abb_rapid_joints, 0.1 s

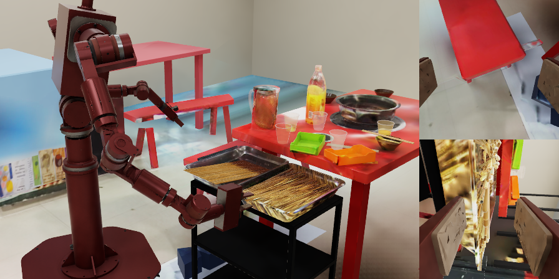R joints 109 -47 -99 -42 -21 -55 -35, 473 -567 87, 92 38 -13, 12 5 99, 34. L joints 63 89 -75 -76 9 51 -18, 569 418 63, 67 3 -74, 0 -100 -4, 74. Base. Camera -231 -1886 851, 37 86 -34, 92 -39 0
T_ROB_R: MoveAbsJ [108.8,-47.2,-99.5,-41.8,-20.8,-54.6,-34.7], vmax, fine, tool0;
T_ROB_R: g_MoveTo 34.2;
T_ROB_L: MoveAbsJ [62.9,88.9,-75.1,-76.3,9.5,51.4,-18.4], vmax, fine, tool0;
T_ROB_L: g_MoveTo 74.0;
Set_base [0.0,0.0,0.0];

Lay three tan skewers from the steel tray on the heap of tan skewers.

T_ROB_R: MoveAbsJ [108.1,-47.0,-99.5,-42.1,-20.6,-54.7,-34.8], vmax, fine, tool0;
T_ROB_R: g_MoveTo 44.2;
Set_base [-0.1,0.1,0.0];
